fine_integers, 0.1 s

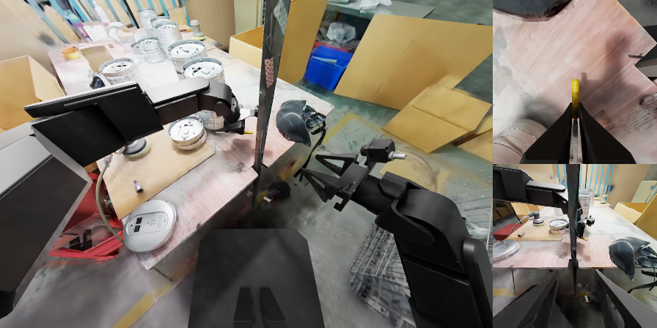R 373 -124 185, 71 63 -31, 66 -75 0, 54. L 610 50 54, 15 -29 -94, -99 2 -16, 10. Base. Camera 215 27 461, 51 1 -86, -1 -100 -1
37345,-12423,18545,-21012,-7996,-15315,5400,60981,4953,5395,20759,-21734,4876,968,0,0,0

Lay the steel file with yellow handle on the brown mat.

37351,-12402,18548,-21009,-7989,-15311,5498,59736,5790,5297,20768,-21658,4868,406,2,0,26
